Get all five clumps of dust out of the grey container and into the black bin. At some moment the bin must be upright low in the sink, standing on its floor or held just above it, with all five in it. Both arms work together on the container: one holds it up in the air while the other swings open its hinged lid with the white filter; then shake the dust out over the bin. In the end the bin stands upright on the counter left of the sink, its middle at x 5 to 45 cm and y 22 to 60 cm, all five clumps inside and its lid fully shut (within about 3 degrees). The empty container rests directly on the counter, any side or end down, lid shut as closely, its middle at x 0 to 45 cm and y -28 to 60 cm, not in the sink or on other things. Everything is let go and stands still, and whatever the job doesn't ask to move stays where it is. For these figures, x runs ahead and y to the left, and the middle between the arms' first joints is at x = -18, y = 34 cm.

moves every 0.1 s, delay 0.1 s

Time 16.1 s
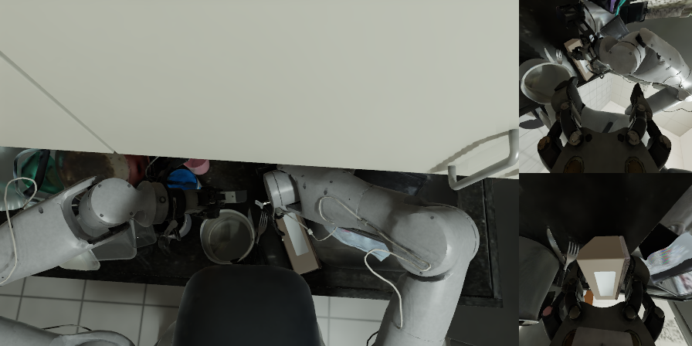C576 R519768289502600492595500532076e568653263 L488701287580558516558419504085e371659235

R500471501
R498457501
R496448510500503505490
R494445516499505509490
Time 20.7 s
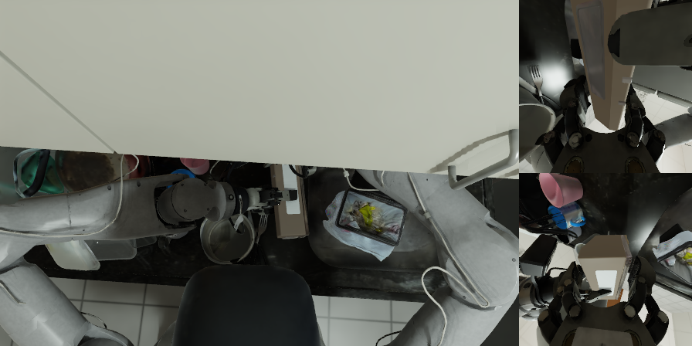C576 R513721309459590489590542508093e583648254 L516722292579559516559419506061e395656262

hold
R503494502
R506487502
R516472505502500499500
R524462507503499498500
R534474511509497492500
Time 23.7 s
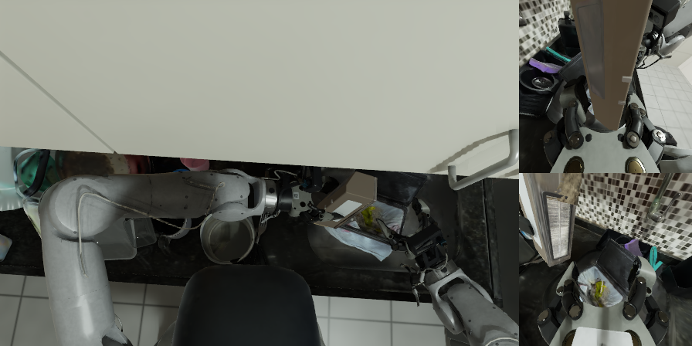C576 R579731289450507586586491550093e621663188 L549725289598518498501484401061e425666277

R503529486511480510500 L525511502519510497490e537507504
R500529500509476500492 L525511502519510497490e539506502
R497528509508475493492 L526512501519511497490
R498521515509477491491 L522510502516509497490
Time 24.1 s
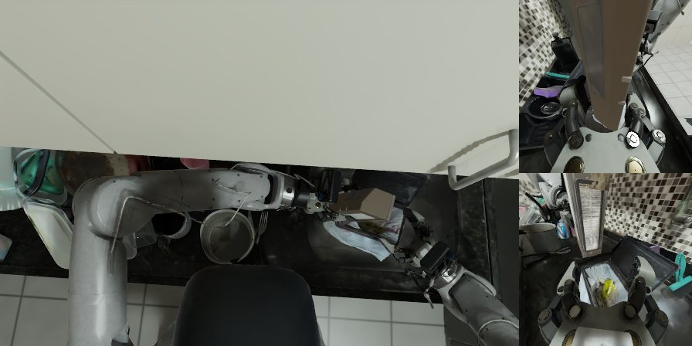C576 R578742284425492566567489574089e626682195 L559728289598514487485512402061e438669278

R498519515508479492495 L519509502513507498490
R499512513506486494500 L512506502509504498490e522502497
R499507511504492497500 L508504501506502499490e517498497
R499503505502497499500 L503503501503501500490
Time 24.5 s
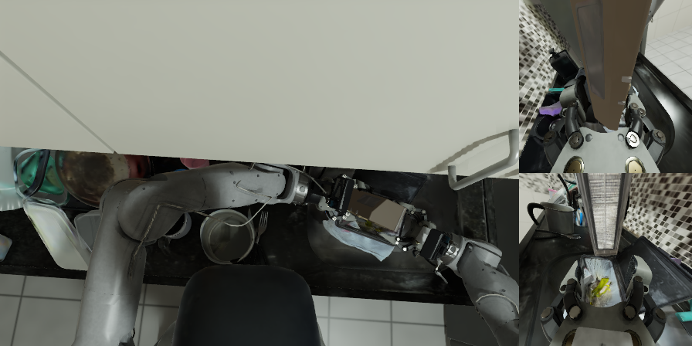C576 R577749288410496543543476587082e625697201 L565731288597513480477528407061e448672277

R500500503 L501500502
L500500502
hold
hold
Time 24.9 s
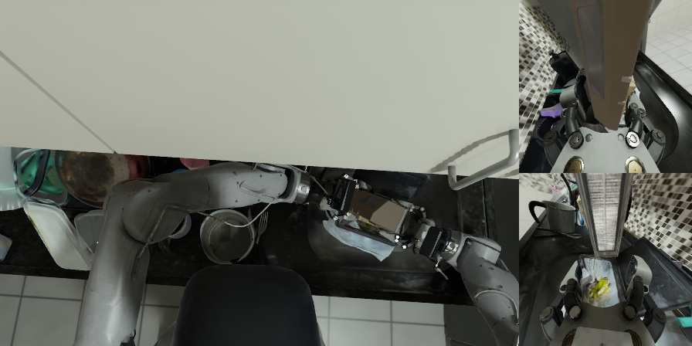C576 R576749289409495542542475587082e625699203 L566731289597513480477529407061e449672276

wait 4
R496501502
R491501504
R483500507500499500495
R478499510501499500495
R475498511501499500494
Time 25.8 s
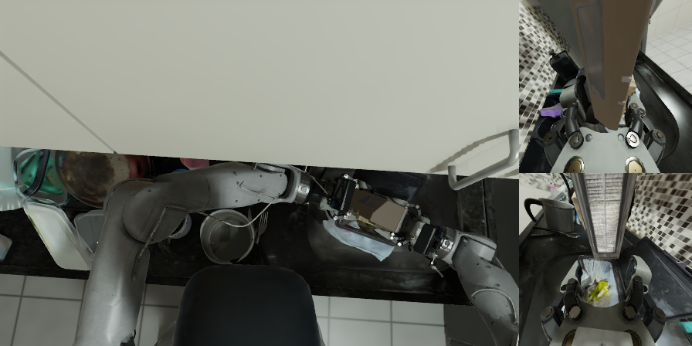C576 R573750291409497542541475587079e625700203 L566731289597513480477529407061e449672276

R475499510500499500495
R480498508500499501495
R484498506
R491499504501499500494
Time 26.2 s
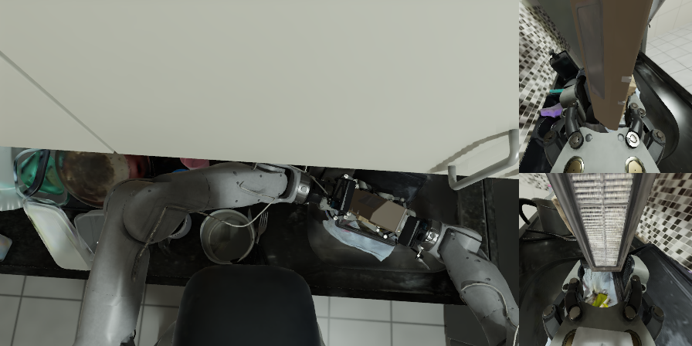C576 R565750295409497542541474588073e624702205 L566731289597513480477529407061e449672276

R496499501501500500494
R499499501500500500494
R499500500500500500494
R500500500500500500494
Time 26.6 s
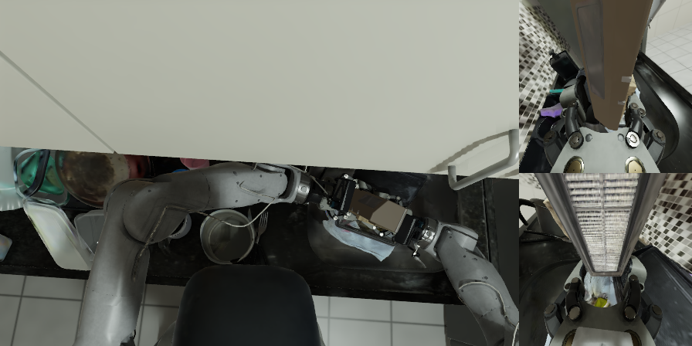C576 R563750295409497541541474588066e624703205 L566731289597513480477529407061e449672276

R500500500500500500494
R500500499500499500494
R499500499500499500494
R499500500500500501494
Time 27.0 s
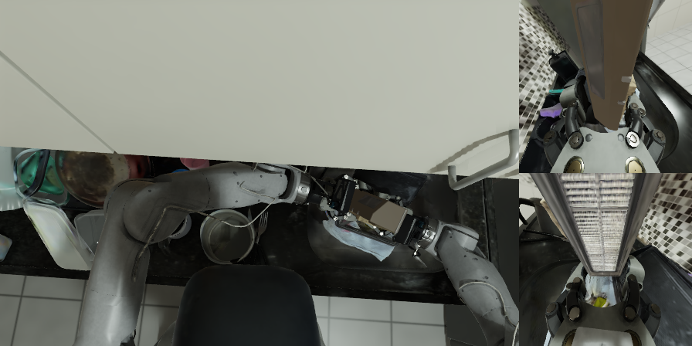C576 R563750295409497541540474588061e624703205 L566731288597513479476529407061e449672276

R499500500500500501495
R499500500500500501507
hold
hold
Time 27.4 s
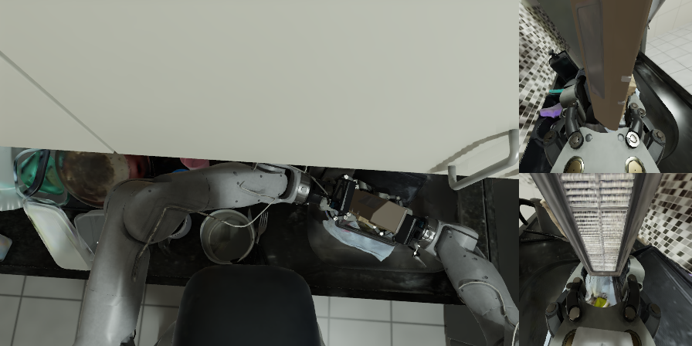C576 R563750295409497541541474588061e624703205 L566731289597513479476529407061e449672276

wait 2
R503500499499501499500 L500499501501500502490
R507499499 L501498501502500504490
R513500497498502497500 L502496500503500506490
R519502496497503496500 L503495501503500508490
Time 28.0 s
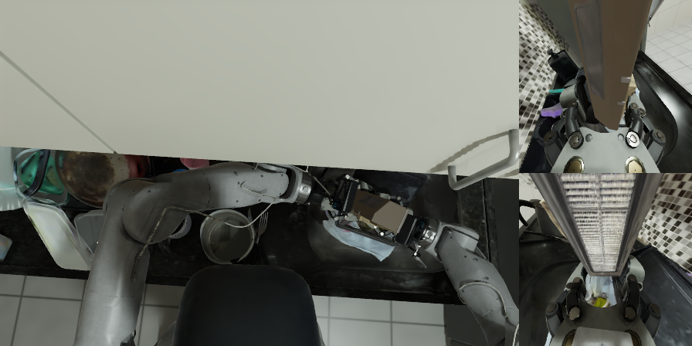C576 R564749295409497542541474587061e624702205 L567731288597516480476530408061e450670276

R523505494497505494500 L503494501503500510490
R523504493496505495500 L504493499504501511490
R522504492496504494500 L504492498504501510490
R522504493495504494500 L504491499504501510490
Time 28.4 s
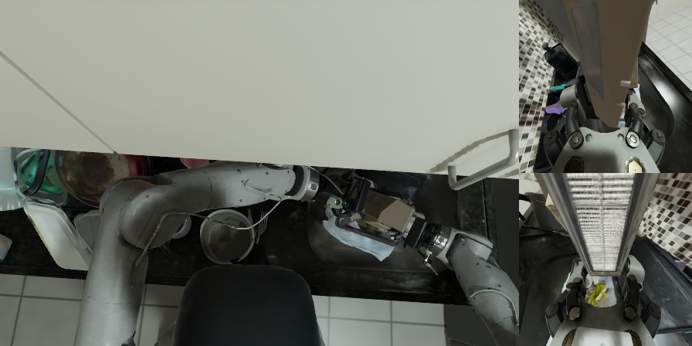C576 R572750293412504547545476586061e625696201 L568729289593530481472531409061e451662274

R521504493495504494500 L503492499503501510490
R520504493495504494500 L503491500504501510490
R523504492495504491500 L503493500504501508490e501491496
R526504491494505489500 L503493500503501506490e499495498
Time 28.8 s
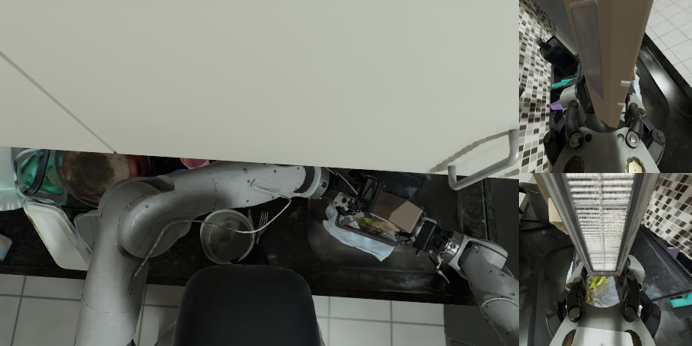C576 R579751290415513551548478585061e626689198 L568726290588544483467531411061e454655271

R529503489492505486500 L502494501501500504490
R532503488491505484500 L502495501501500504490
R536500485490505483500 L505493500502501505490
R538497483490506483500 L507491499503501507490
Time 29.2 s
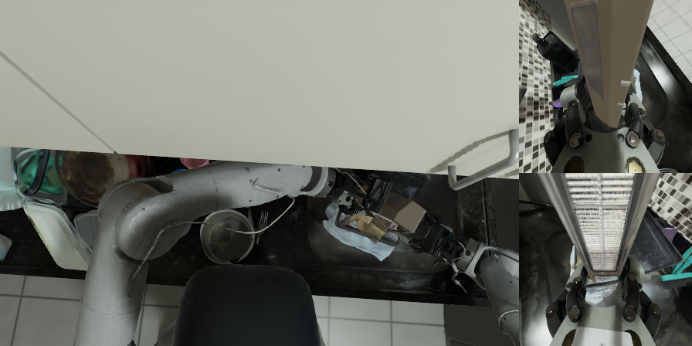C576 R589753285422534553549480585061e625677193 L569725291585551485465531411061e454654270

R539495480490506483500 L508490497503501509490e507494495
R539494478490506484500e487456490 L508489496504501510490e507495495
R535493480491505485500e486459494 L508489495503501508490
R531494481491504486500 L507491495503501508490
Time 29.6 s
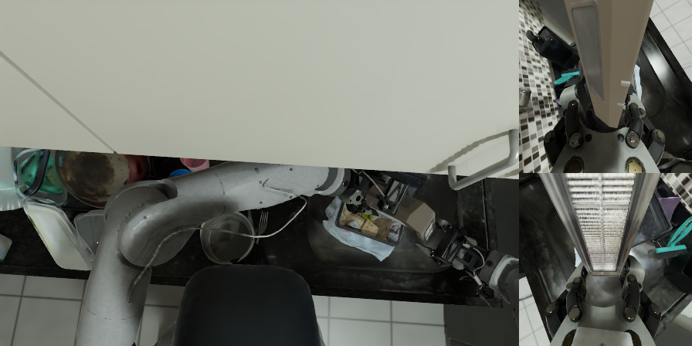C576 R602751277435556552552482584061e621663188 L571722291577562487461530413061e457651268

R520487489495502491500 L505485496502501505490
R510480497499501496500 L503478497
R505497500 L501496498e494506505
R504516500 L501515498e494517511
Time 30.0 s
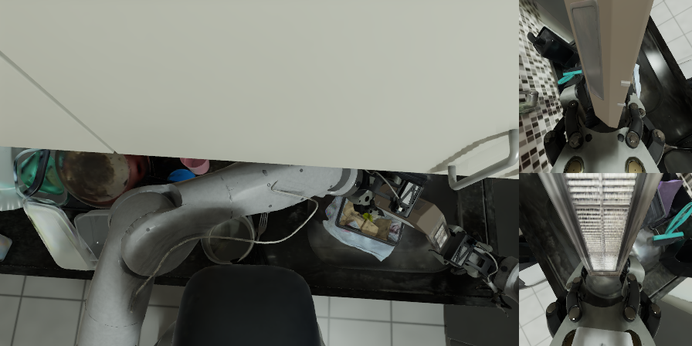C576 R608746273441564550552483583061e618654186 L573717290573567489459531414061e460648265

R503506499e500497507 L500506497
R503485499e493485503 L500485497
R504492501 L501491498
R504511501 L501510498
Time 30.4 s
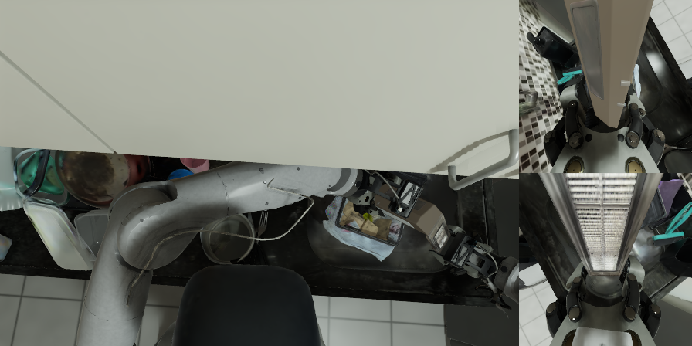C576 R608746273441564550552483583061e617653188 L573717290574567489459531414061e458651267

R503514500 L500514498e497511506
R503507499 L499507497e496508505
R503501500 L500500497
R503501500 L500500497
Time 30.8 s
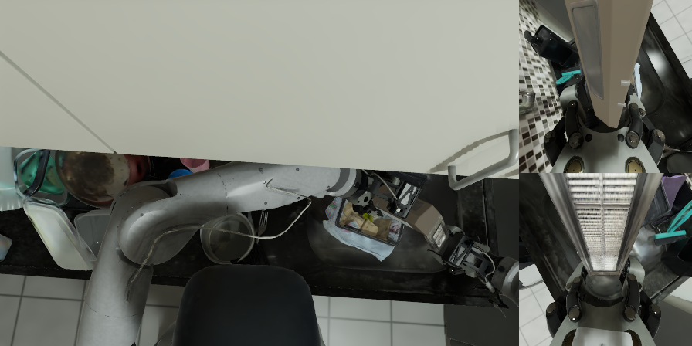C576 R608749273442564550552483583061e618654189 L573720290574567489459531414061e458653269

R503501500 L500500497
R503500500 L500500497
R503500500 L500500498
R502500500 L500500498
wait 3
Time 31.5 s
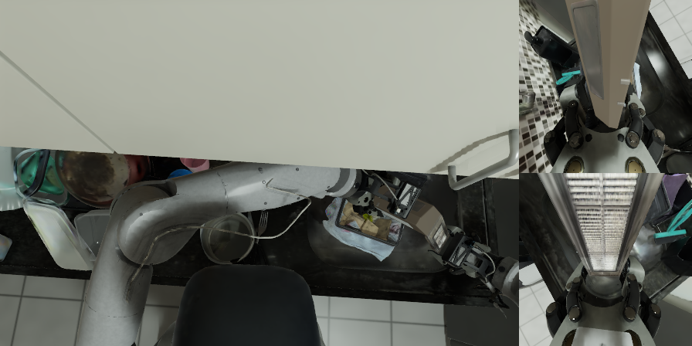C576 R608750273442565550552483583061e618655189 L573720290574567489459531414060e457653269

hold
R494500504502499503500 L498500499499500498490
R487499507504498506500 L497500499498500496490
R475498514508497512500 L495499499497500494490
R466496519511495516500 L494498498497500492490
R457493522512494519500 L492498498496500490490
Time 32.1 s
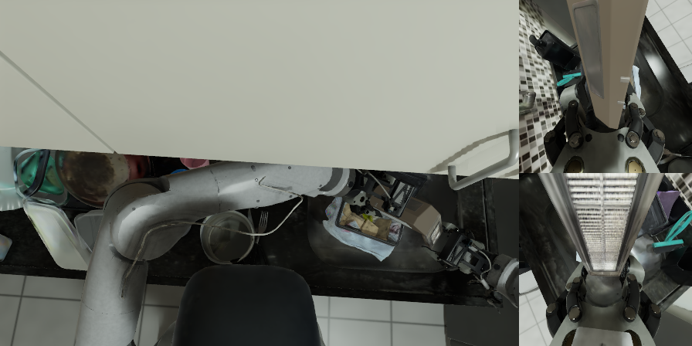C576 R603749276435555552551481584061e620660190 L571719290578561486461531413060e453654271

R452490524513493520500 L491497498495500489490e476513510
R448486523513493521500 L490497498495500489490
R448483522513492521500 L491496498495500489490
R450482520512492521500 L492498498496500490490
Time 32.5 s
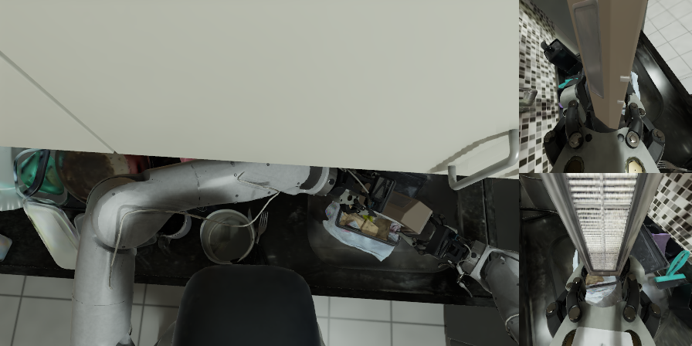C576 R585745286420526553549479585061e625675194 L568717289586548483465531412060e445658274

R451483519512493520500 L492500498496500490490
R457486515510494517500 L493503498497500492490
R464489511508494514500 L494505499497500493490
R475492507505495510500 L497504499498500495490
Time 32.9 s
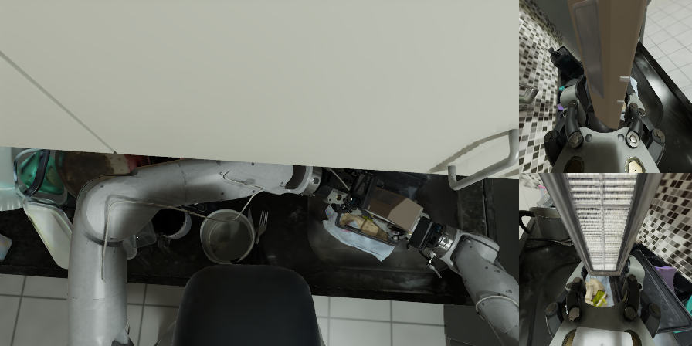C576 R568740293412499548547477585061e626691199 L564717289591536481469531410060e439663276

R482494505503497507500 L498503499499499497490
R491496502502498504518 L500501498
R495497500501499502518 Le503497499
R498497500500500501512
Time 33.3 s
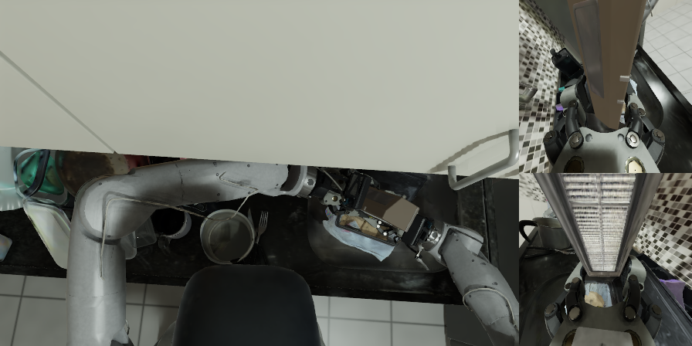C576 R563738295411491544545476586071e625697202 L564718289593532480471530409060e437665277

R498497500 L500502501
R498498499 L500501501
R498498499 L500500501
R498498500
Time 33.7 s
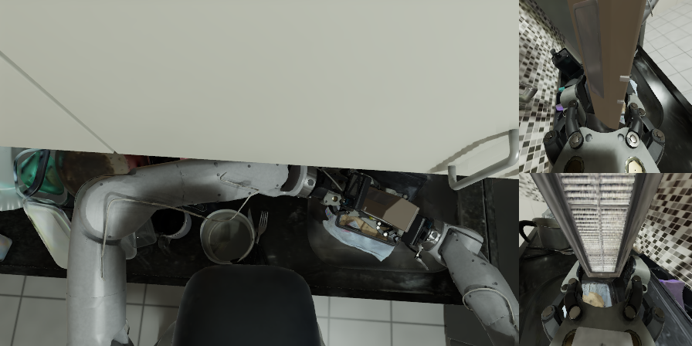C576 R563738295411490545546476586077e625697202 L564718289593532481471531409060e438664277

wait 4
R505500498
R510501495
R521506490499500498500 L498501500498498502490
R529509485497500496500 L495502500497495503490
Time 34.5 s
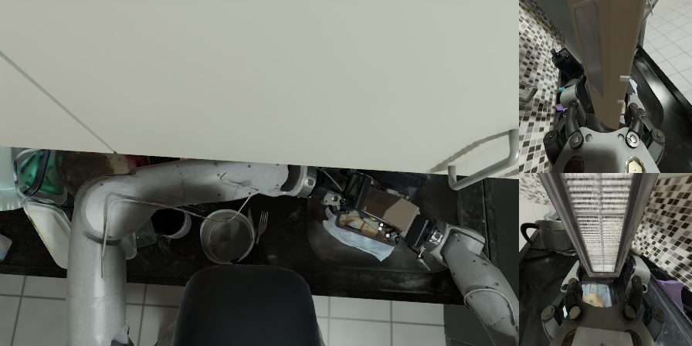C576 R565737294411489544545476586077e625696201 L564718289593532481471530409060e437663277

R525512486493501489495 L487504499495489506490
R516514487490501483495 L480505499492484509490
R509512487489500482492 L475505497490481512490
R507512487489500482495 L474505496489479513490
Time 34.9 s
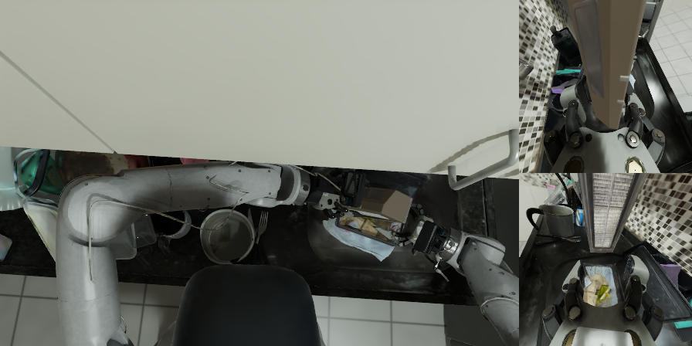C576 R572742288411508545542479588073e626687198 L558721290591541496487519403060e432659275

R506510489489500482492 L474505495489478513490
R507509489489500482494 L474505494489478513490
R507509489490500482492 L474504494489479513490
R507509488490499482495 L474504495489479512490
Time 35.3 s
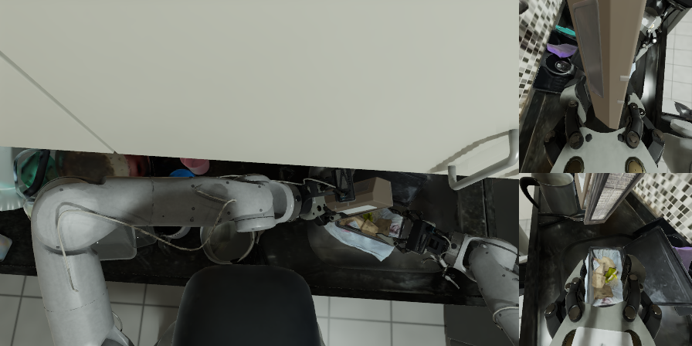C576 R574747283416537541538485591064e625675194 L547724290578560517518504402060e427651272

R506509488489499482492e494471499 L476507496490478512490
R506509489489500482494e493470503 L478510495489478513490
R506512487489499481492 L481514493489479513490
R507512487489499481495 L483517495489479512490e521491497
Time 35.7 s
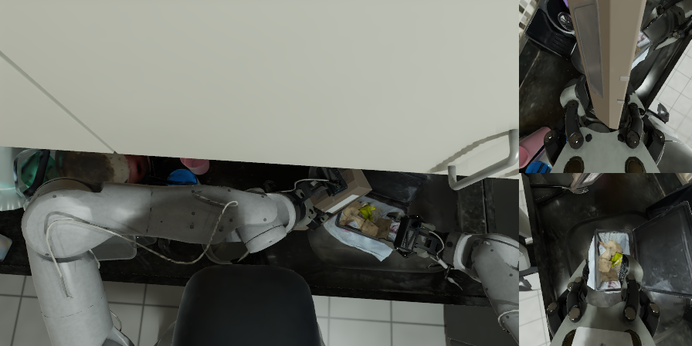C576 R577751279429562532535491593055e623665194 L536729290556577530550496414060e429647270

R506510488489500483493 L485520497489479512490e526494498
R505509489490500484495 L485523500490478513490
R504507491493499488495e492479513 L486525498490478513490
R503505494496499492500e492481513 L488526496489478513490e533503499
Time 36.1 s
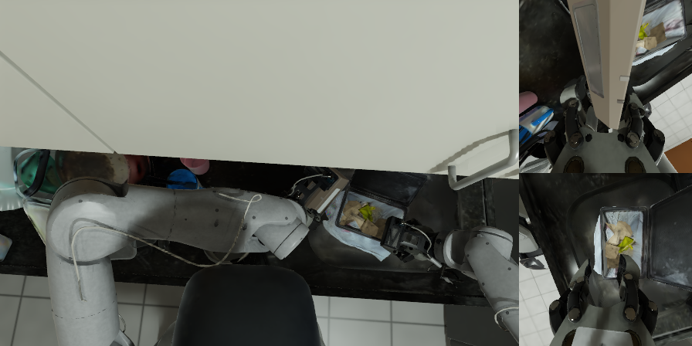C576 R579755275444580522534498594048e621659196 L529738289530590531576497435060e438646269

R503504496497500496500 L489526496489478512490e535502496
R502502498 L486526500490478513490
R502501499 L486526501490478513490
R502501500 L487528498490478512490
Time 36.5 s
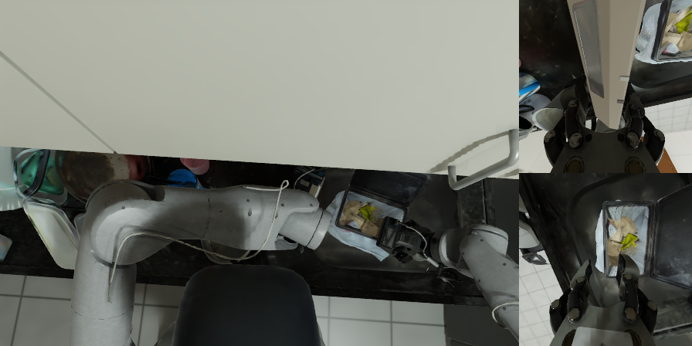C576 R579756273448583519533499594046e619654199 L523748288503597522593506463060e451648268

R502501500e495491506 L491532498492484508490e533508492
Re495489507 L493533503496490506490
R502501499 L495526504499495504490
L499521500
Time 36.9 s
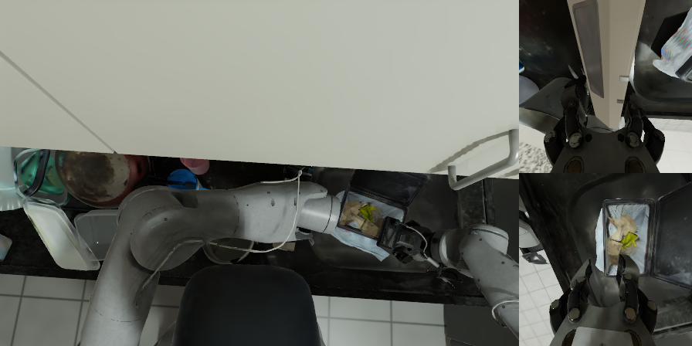C576 R580756273448583519533499594046e618652200 L520760287488599512597514481060e462653267

L500512499e510500495
L500505499e508495494
L499499503
L500499502
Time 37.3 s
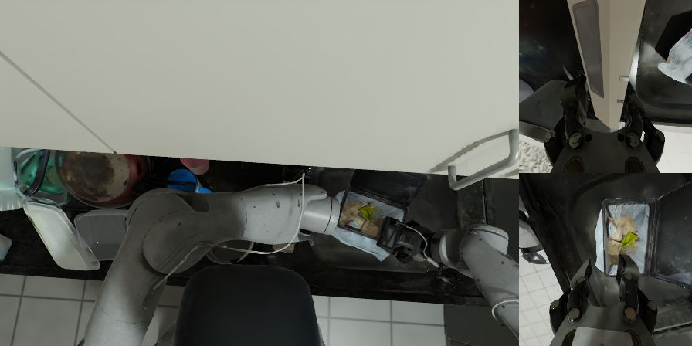C576 R580756273448583519533499594046e618652200 L519764287487598512597515482060e465655266

hold
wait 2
L500502501
L500504501
L500506500
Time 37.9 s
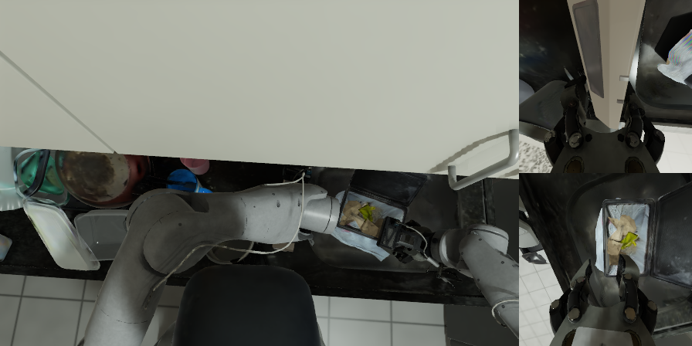C576 R580756273448583519533499594046e618652200 L519764287487598512597515482060e465654266

L500506499e508497495
L500505499e509495493
L499504501
L499505502
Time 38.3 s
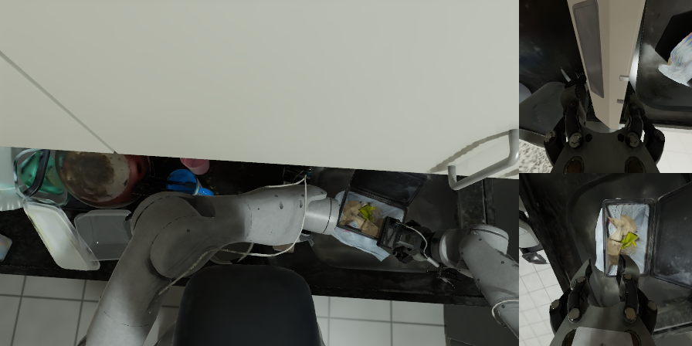C576 R580756273448583519533499594046e618652200 L520766287487598511597515482060e467654264

L500500500
L500500500
hold
hold
L500501499500500500523
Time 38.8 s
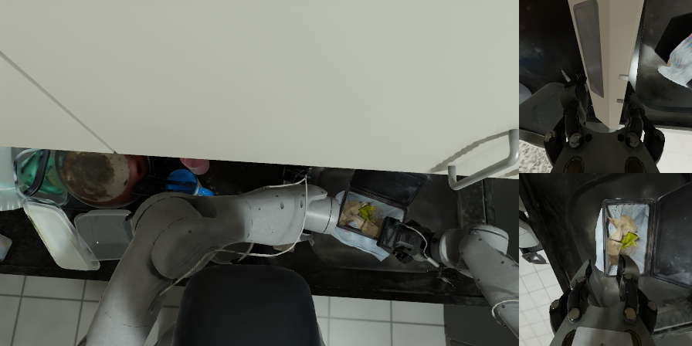C576 R580756273448583519533499594046e618652200 L520766287487598512597515482060e468654264

L500501499500500500523
L500501499500500500520
hold
hold
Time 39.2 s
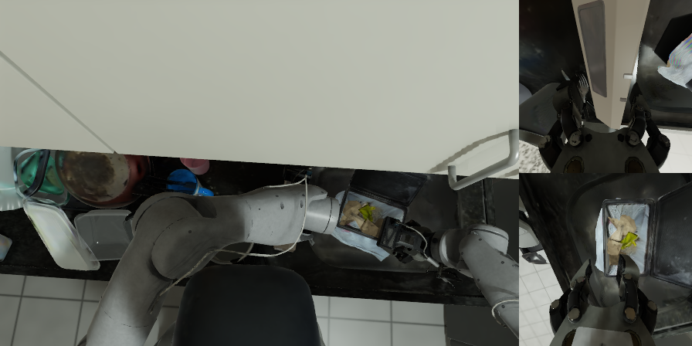C576 R580756273448583519533499594046e618652200 L520766288487598512597515482081e468654264

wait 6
L500494499
L501488499
L504471499
L505459499
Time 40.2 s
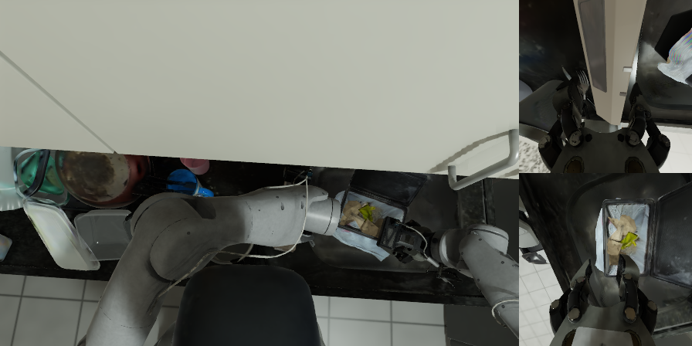C576 R580756273448583519533499594046e618652201 L520763286486598511597515482081e467651263

Re496492506 L498448499502500495500
Re495491507 L489443498503501491500e468448479
R502501498 L478443497504501486500e451443474
L468446499507501484500
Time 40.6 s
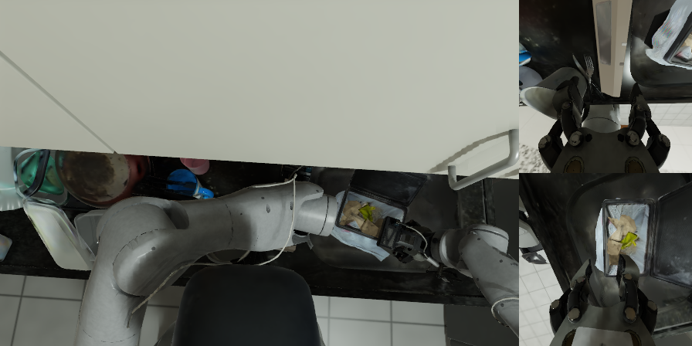C576 R580756273448584519533499594046e617650202 L518744284496599512598506481081e457637258

L464448497506500483500
L466449494505500483500e426469465
Re495492507 L464450496505501483500e424479461
Re494491508 L459452498506500483500
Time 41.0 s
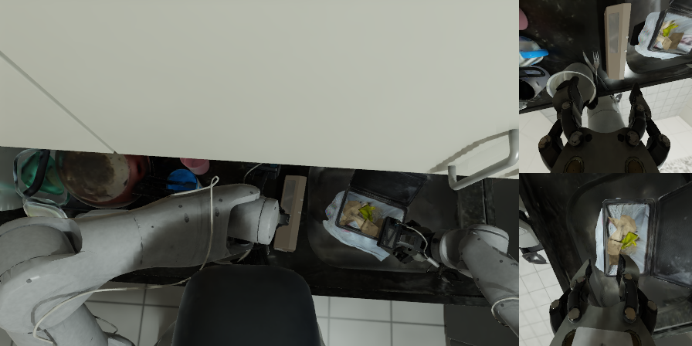C576 R580756273448583519534499594046e617650202 L505724283520596519597484480081e428623247

R498506499499498499495 L456456498505500483500
R494511499500497500495 L454460498505500483500
R488520500500498500492 L451463500505500484500
R484526501500498500494 L450465499505500484500
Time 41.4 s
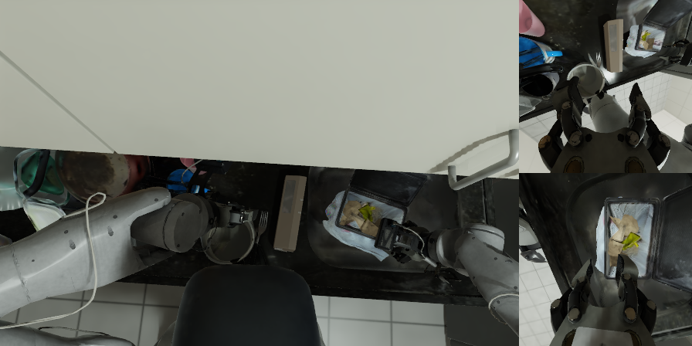C576 R579759273449584518531499595041e617651205 L487707283541588524590464477081e396626232

R479527501499499501495 L457470500504500485500
R479527503 L464475500503500487500
R483522502 L476483500502500492500
R487517501 L485488501502500494500
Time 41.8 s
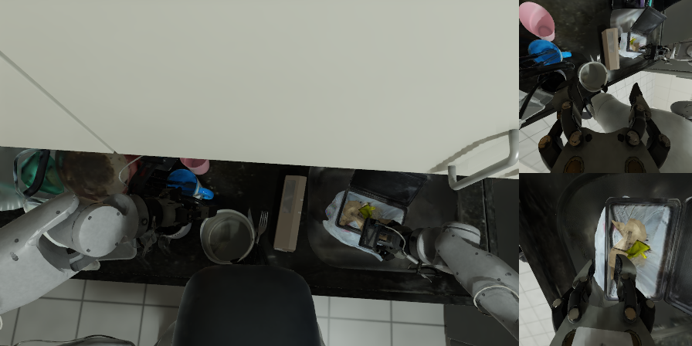C576 R573769275449585517530499595036e620659209 L470697283556578527583450474081e373644218

R493509501500500501465 L493494501501500497500e490518496
R497503500500500501465 L498497501
R499501501500500501477 L500498501
R499501500500500501489
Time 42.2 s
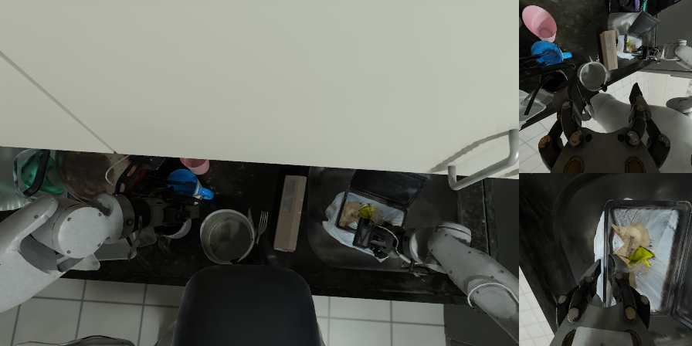C576 R570772275449584517530500595012e622663211 L468695283559576528581447474081e369650216

R499501500500500501489 L499498501
R499501500500500500489
hold
hold
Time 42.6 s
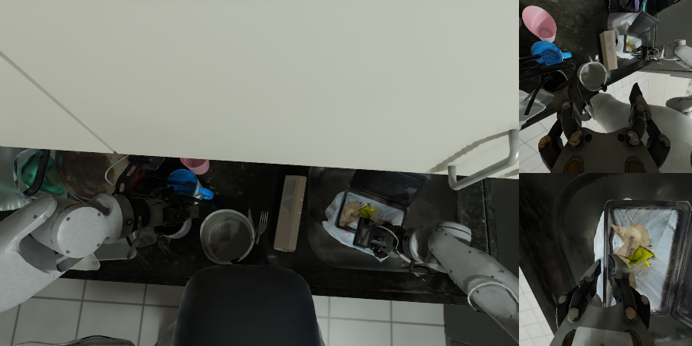C576 R570772275448584516530500595012e622664211 L468695283559576528581447474081e369651216

hold
hold
hold
R500494499
R500487499
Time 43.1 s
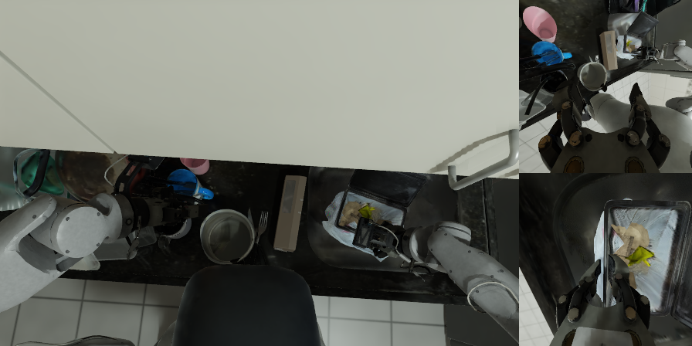C576 R570772275448584516530500595012e621662211 L467695283559576528581447474081e369651216

R499469501
R499454503
R499442501
R499437499
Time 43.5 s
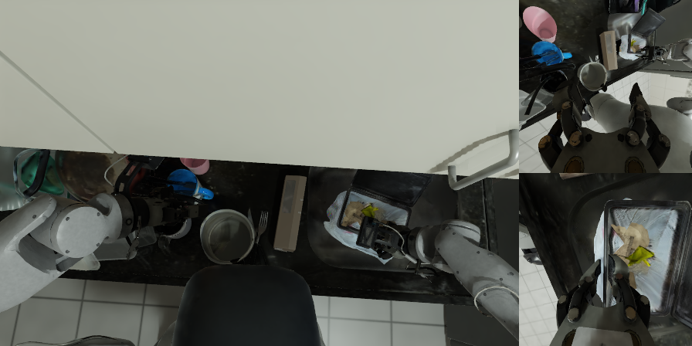C576 R570760274448584515530502595012e617653207 L467695283559576528581447474081e369651216

R498434497e474458467
R498435495503501499490e471462464
R494436495503501499490
R491436494
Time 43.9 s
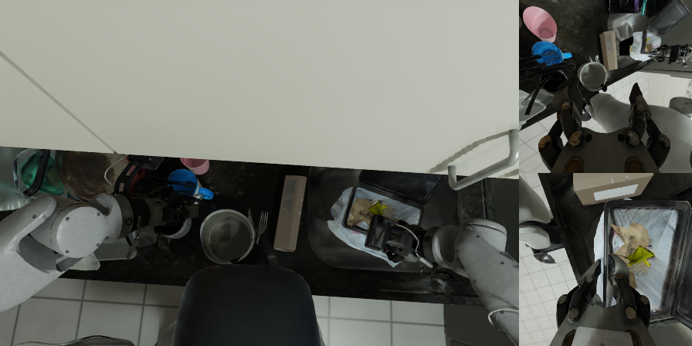C576 R568736271447584516531502595012e607637197 L467695283559576528581447474081e369651216

R477443497502501499490
R464451499502502499490
R453463501501502498490
R449471506501502498490
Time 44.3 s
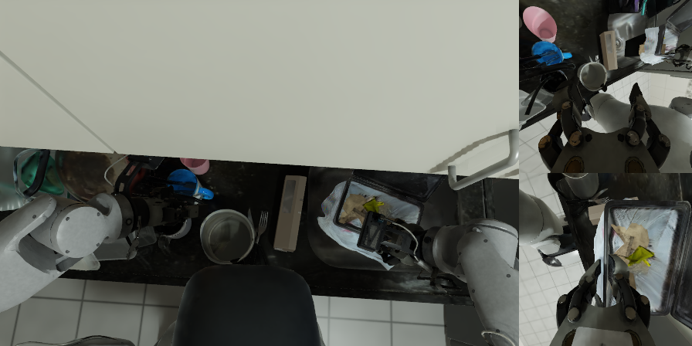C576 R557715270447583518533501594012e590624190 L467695283559576528581447474081e369651216

R447484517501502498490e461482515
R448493527500502498490e472488527
R448498532500501499490
R448500536501501499490
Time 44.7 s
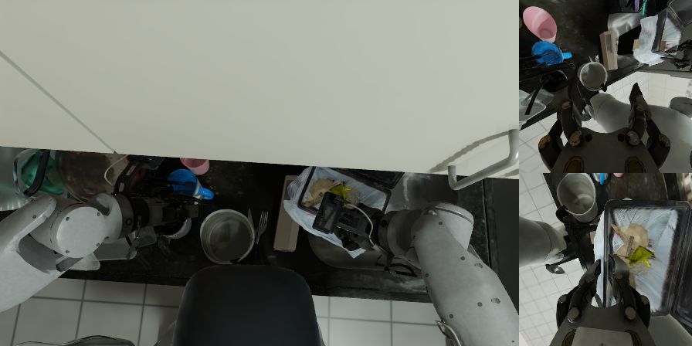C576 R536708278448583521538500593012e575617196 L467695283559576528581447474081e369651216

R449502536500502498490e476497542
R448502537e482502542
R446500536500501501490
R446501537501502501490
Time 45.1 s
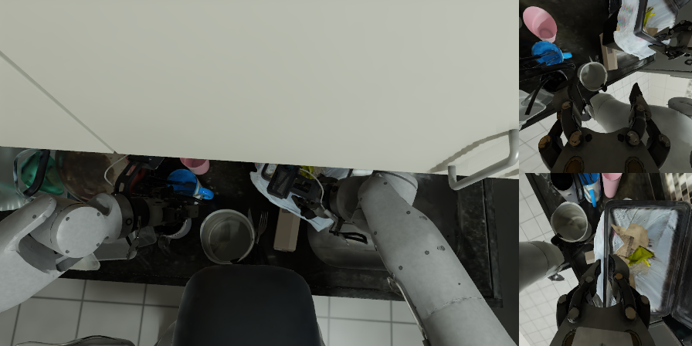C576 R517709293450584522541500591012e565616212 L467695283559576528581447474081e369651216

R448502537501502499490e473509539
R447502536500501499490e476513540
R449514531500501501490
R455529527
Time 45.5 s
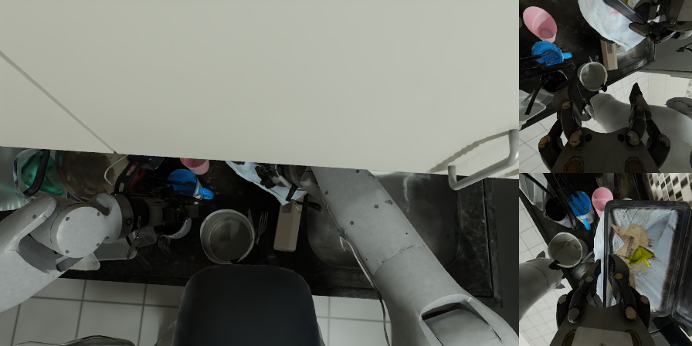C576 R498710309452584525545500589012e555619228 L467695283559576528581447474081e369651216

R473544514
R485547504
R495540499e502514522
R497530498e506512519
